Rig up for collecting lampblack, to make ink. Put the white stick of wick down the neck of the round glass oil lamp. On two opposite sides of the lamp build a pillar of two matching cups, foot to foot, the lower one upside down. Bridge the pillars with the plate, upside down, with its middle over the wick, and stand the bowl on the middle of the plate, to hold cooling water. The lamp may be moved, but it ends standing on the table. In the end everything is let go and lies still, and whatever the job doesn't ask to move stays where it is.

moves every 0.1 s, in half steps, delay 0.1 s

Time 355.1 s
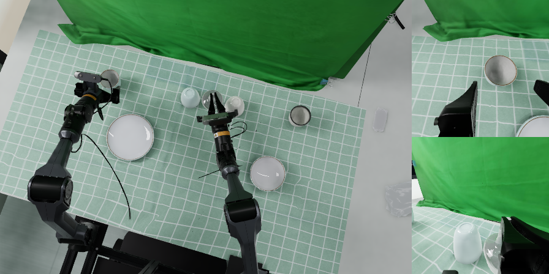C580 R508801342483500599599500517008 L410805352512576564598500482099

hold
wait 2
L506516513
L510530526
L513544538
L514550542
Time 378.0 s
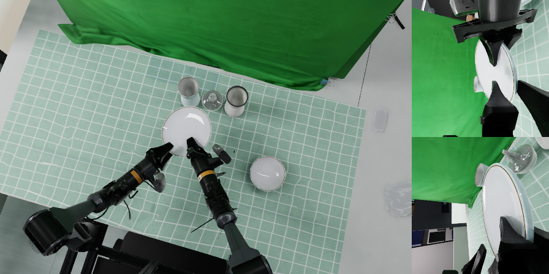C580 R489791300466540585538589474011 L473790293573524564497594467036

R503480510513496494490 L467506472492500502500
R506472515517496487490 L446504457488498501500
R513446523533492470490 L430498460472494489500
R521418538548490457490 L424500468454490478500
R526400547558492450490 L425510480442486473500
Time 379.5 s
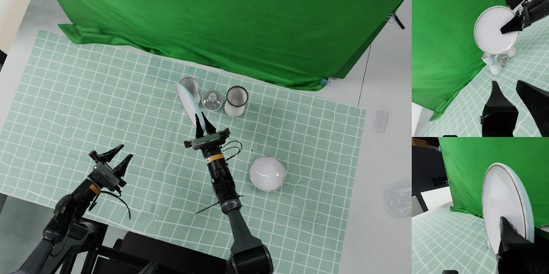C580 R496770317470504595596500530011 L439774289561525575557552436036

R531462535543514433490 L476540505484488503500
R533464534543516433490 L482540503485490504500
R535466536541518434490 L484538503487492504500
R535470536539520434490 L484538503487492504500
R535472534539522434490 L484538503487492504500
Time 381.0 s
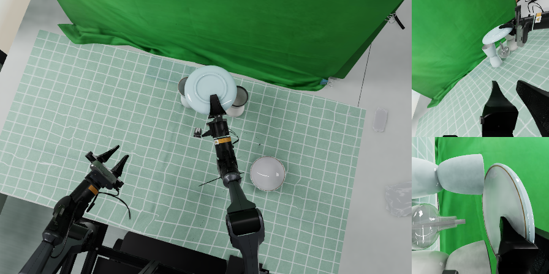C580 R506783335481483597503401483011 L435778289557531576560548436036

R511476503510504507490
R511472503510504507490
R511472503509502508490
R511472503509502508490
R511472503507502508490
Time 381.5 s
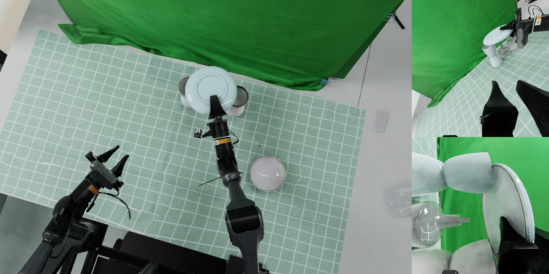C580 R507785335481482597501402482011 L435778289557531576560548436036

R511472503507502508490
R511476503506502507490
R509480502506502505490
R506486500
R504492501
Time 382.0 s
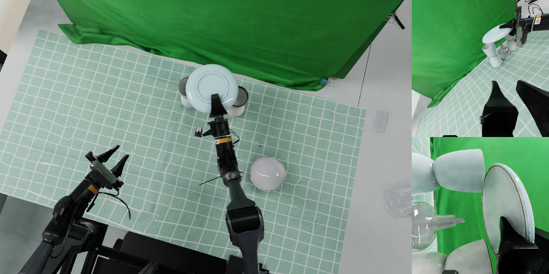C580 R508782335482479596504402479011 L435778289557531576560548436036

R502496499
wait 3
R500508500
R500516500498500501490
R500522500
R500526500
R500532500
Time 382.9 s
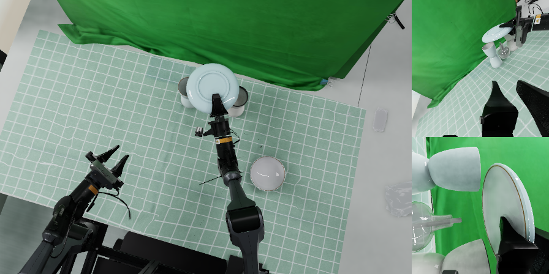C580 R508781335483477596505403478011 L435778289557531576560548436036

R500536500
R500536500
R500536500
R498534501
R500530500
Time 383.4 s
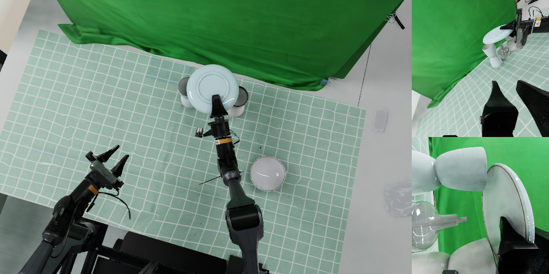C580 R508784335483477596505403477011 L435778289557531576560548436036

R500526500
R498522501
R498522501
R498522501
R500518500
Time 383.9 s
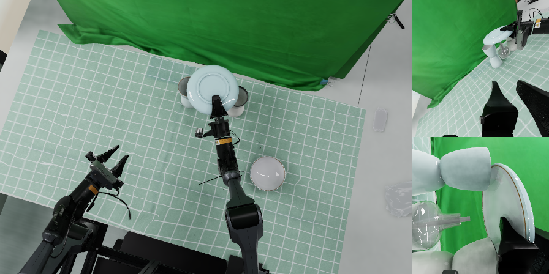C580 R508785335483477596505403478011 L435778289557531576560548436036

R500512500
R500508500
R500508500
R500508500
R500506500
R500506500
R500506500
R500506500
R500506500
R500504500
R500504500
R500504500
R500504500
R500504500
R498504501498500501538
R498502501498500501538
R498502501500500500527
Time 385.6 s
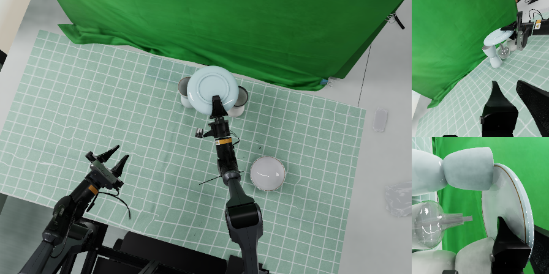C580 R508786335483477596505403478031 L435778289557531576560548436036

R498502501499500498507
R498502494498500499500
R501504487495500497500
R505514459489500497500
R507522431482500495500
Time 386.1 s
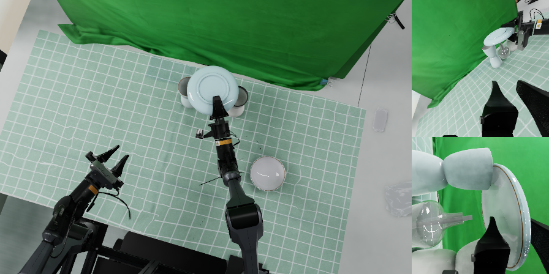C580 R509787334483479596505402479047 L435778289557531576560548436036

R528524417469500515500
R548522415459500537500
R562518426454502557500
R568520439452506566500
R563524444455510569500
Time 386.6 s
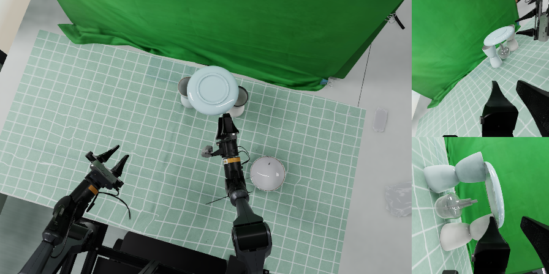C580 R517789318487497599526403501047 L435778289557531576560548436036

R559526445458514570500
R555528445460516572500
R556528442460520572500
R556528440462522571500
R553530439464526571500
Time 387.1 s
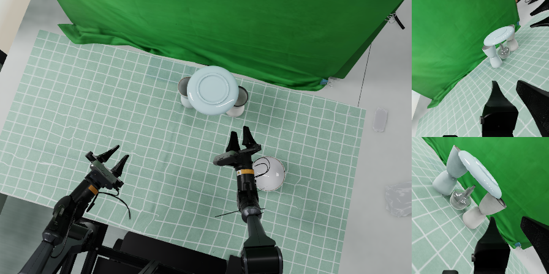C580 R529790308495516599568428515047 L435778289557531576560548436036

R550532436468528570500
R548534434468530568500
R546534430469534567500
R544534429471536567500
R543538425473538566500
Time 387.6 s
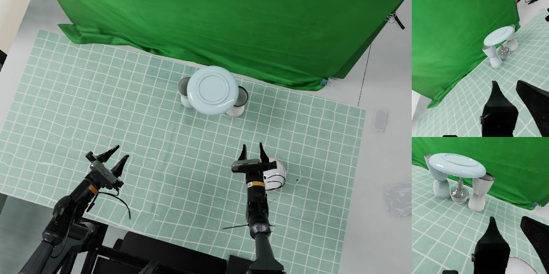C580 R540793295503534594596474506047 L435778289557531576560548436036

R542540423473542566500
R539540420475544564500
R536542417475544564500
R533544413476548561500
R533546411476550561500
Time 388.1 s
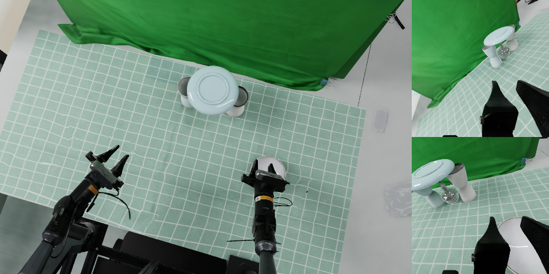C580 R549798280511551586595521475047 L435778289557531576560548436036

R528548411477552557500
R528548409479556558500
R523552408480556552500
R523554408480560554500
R519558430484550544500
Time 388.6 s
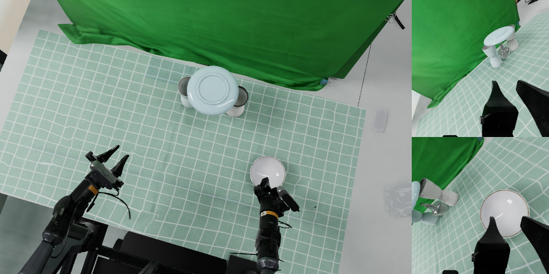C580 R555805263518566573562550440047 L435778289557531576560548436036

R516560454485540535500
R508548479489520520500
R502540493491508511500
R499526496495500504500
R498518494494496502500
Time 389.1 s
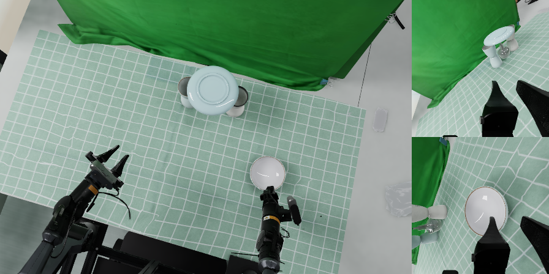C580 R559813255521574564530557424047 L435778289557531576560548436036

R496516493494494500500
R496516493494494500500
R498516492494494500500
R497516490493494498500
R500512492494496500500
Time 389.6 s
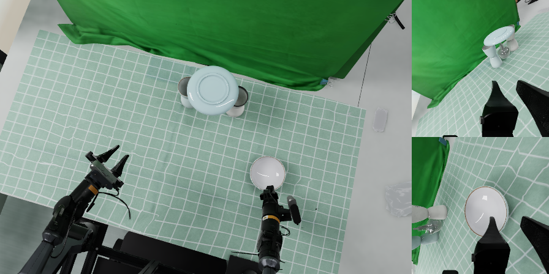C580 R559814256521574564529558424047 L435778289557531576560548436036

R500508494
R501506496
R499504498
hold
hold
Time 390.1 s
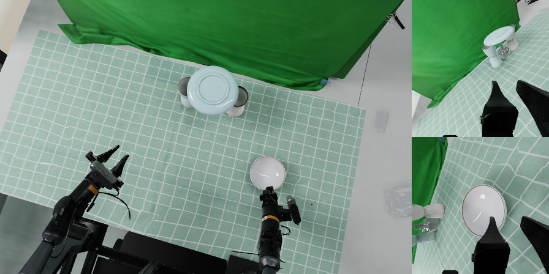C580 R559815255520575563531556423047 L435778289557531576560548436036

hold
hold
hold
hold
hold
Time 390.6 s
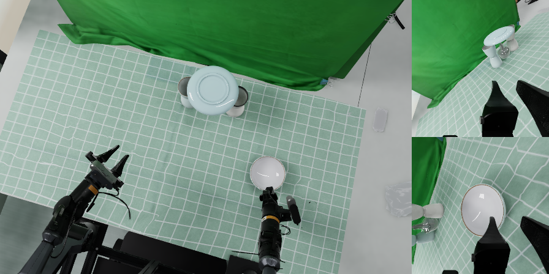C580 R558815255520576562531556423047 L435778289557531576560548436036

hold
hold
hold
R506514513500500500489
R509526522500500500489
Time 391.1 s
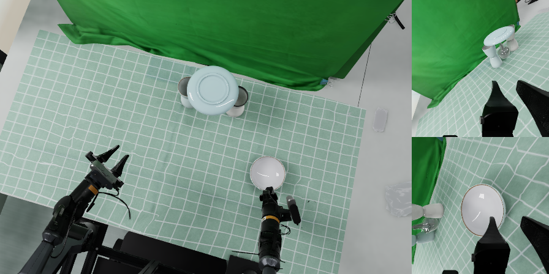C580 R559816255519576562531555422045 L435778289557531576560548436036

R511526530504498499494
R508510529508500498500
R508506527508500498500
R507506525506500498500
R507506525
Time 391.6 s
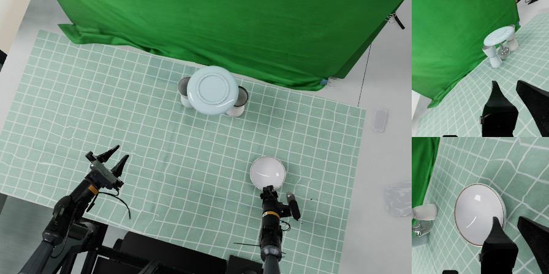C580 R560821257519577561531554422037 L435778289557531576560548436036

R507504523
R506498519
R505498517506500498500
R506500519
R506504521
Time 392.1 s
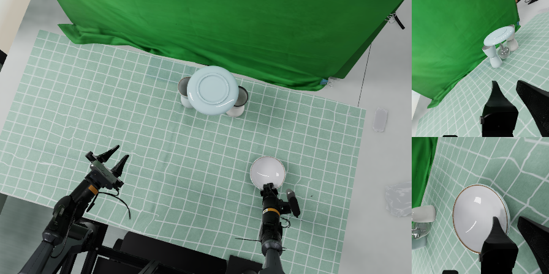C580 R560824260519577561531554422037 L435778289557531576560548436036

R505500517
R504494513
R503492512
R503490510
R503490510
R505490509
R503492510
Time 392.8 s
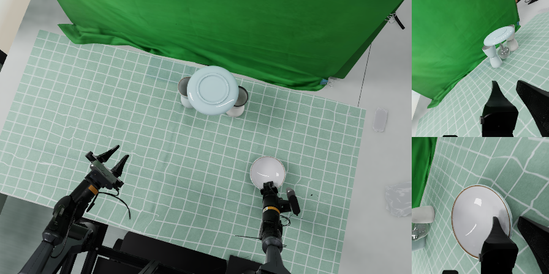C580 R561826261519577561532554422037 L435778289557531576560548436036

R502494506
R501496502
hold
hold
R500500500500500500463
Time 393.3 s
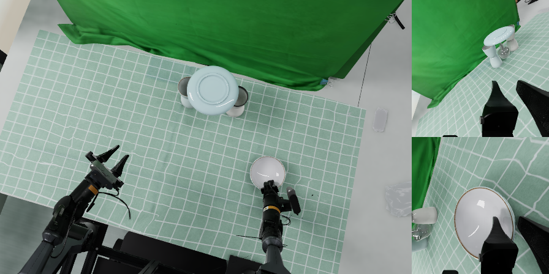C580 R561825262519576562532555423037 L435778289557531576560548436036

R499502498500500500463
R498502499498500501480
R497502497498500501491
R497502497498500501490
R497502497498498501490
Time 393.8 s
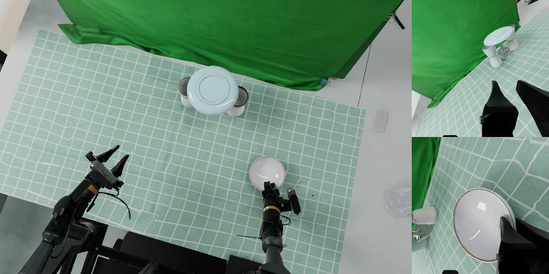C580 R561825262520576562531555423011 L435778289557531576560548436036

R498496499
R499488498498500499490
R501454504
R500422508
R491396542493496504490
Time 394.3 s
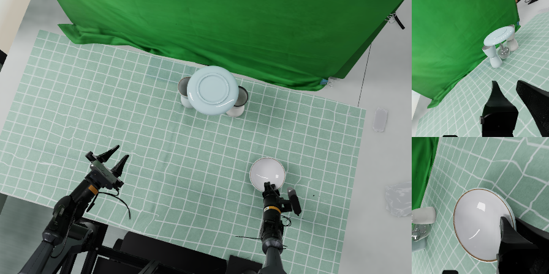C580 R561822261520578560532553421011 L435778289557531576560548436036

R481386572486494508490
R471390600482490509490
R468396613481488507490
R467406622487488504490
R465412625492488500490
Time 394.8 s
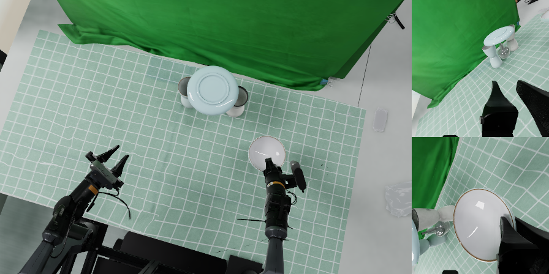C580 R558801280512584553533547418011 L435778289557531576560548436036

R457414625499488498490
R453414624503488497490
R442414623509488495490
R435414621511488495490
R421416615515486496490
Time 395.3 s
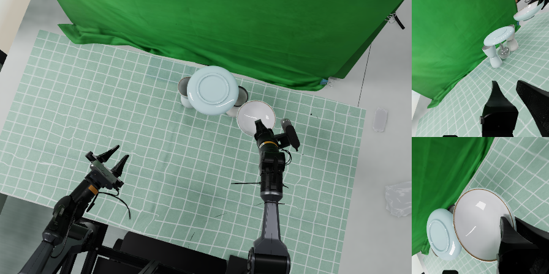C580 R548785307507584553542546422011 L435778289557531576560548436036

R411416609518486497490
R397424597520486498490
R385428585521486500490
R389450561519488501490
R396470543515490502490
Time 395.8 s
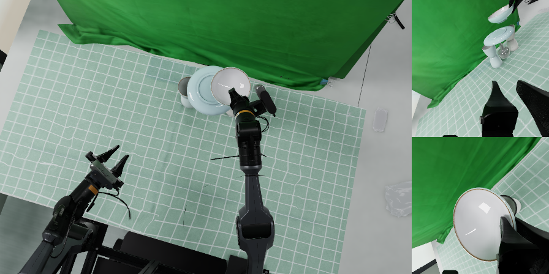C580 R526773330500578563551554433011 L435778289557531576560548436036

R436498523508496500490
R471516508
R497512503
R507498504506504500490
R508474506510504499490
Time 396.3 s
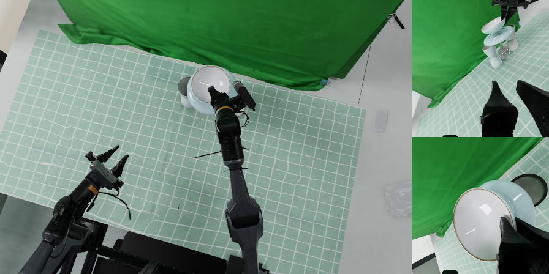C580 R514779333497578562554553435011 L435778289557531576560548436036

R507460504513502501490
R507456504513502501490
R507458504513502501490
R507462504511504501490
R506462507511504501490
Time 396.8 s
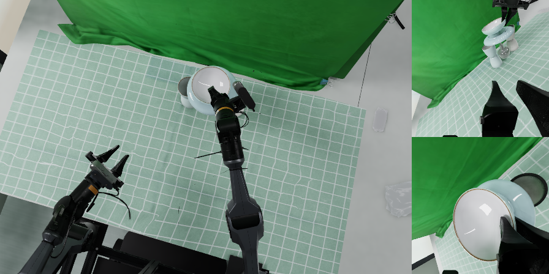C580 R514780333497579562554553435011 L435778289557531576560548436036

R506468505510502499490
R506476505508502500490
R505486503
hold
R502506499
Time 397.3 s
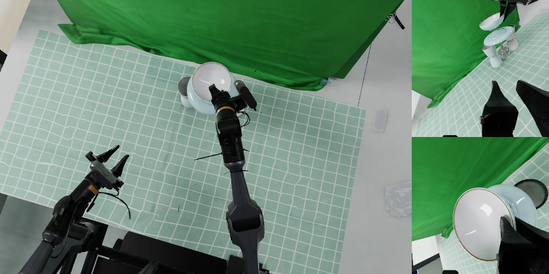C580 R515774334498575566553557437011 L435778289557531576560548436036

R502506499
R500506500
R500504500
R500504500
R500504500
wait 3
R502516499494500500490
R504526499490500501490
R504530499490500501490
R502528499490498503490
R498518499492498502490
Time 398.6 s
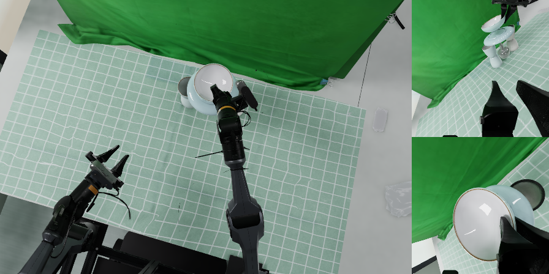C580 R516778334499577563553554434011 L435778289557531576560548436036

R496514499495498504490
R495514497494498502490
R496516499495496504490
R494516500
R493514498
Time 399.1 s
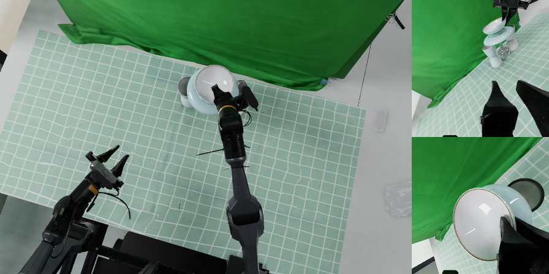C580 R517781334499579561552552433011 L435778289557531576560548436036

R493512498500498500490
R491508498
R491506498
R493506498
R493506498
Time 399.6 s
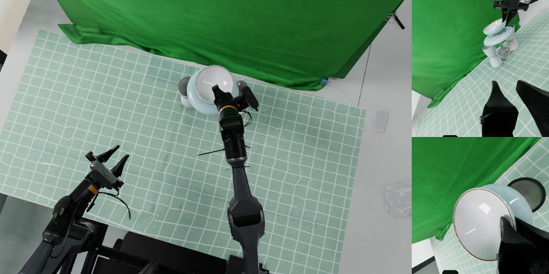C580 R517782334498579561552553433011 L435778289557531576560548436036

R493506496
R493506498
R495506497
R497504497
R498504499
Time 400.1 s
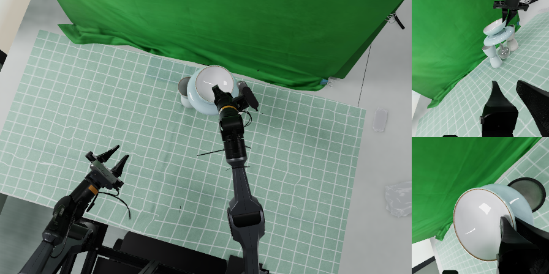C580 R517782334498579561552553433011 L435778289557531576560548436036

R499504498
R499504498
R498504499
R498504499
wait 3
R502502499498500501529
R502502499498500501529
R504502501500500500520
R507504502
R506500500
R504492499
